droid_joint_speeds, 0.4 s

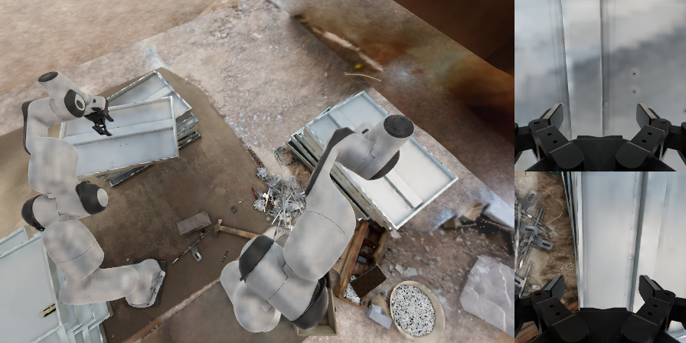R joints -42 8 3 -94 -5 118 -119, 512 -719 456, 18 -23 -96, 57 -77 29, 85. L joints 9 42 14 -55 -9 96 52, 716 501 309, -1 0 -100, -97 -24 1, 85. Camera 161 -304 1171, 36 2 -93, 4 -100 0

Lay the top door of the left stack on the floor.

[0.00, 0.01, 0.00, 0.00, 0.00, 0.00, 0.01, 0.01, 0.07, 0.35, -0.03, 0.32, -0.02, -0.01, -0.01, 0.00]
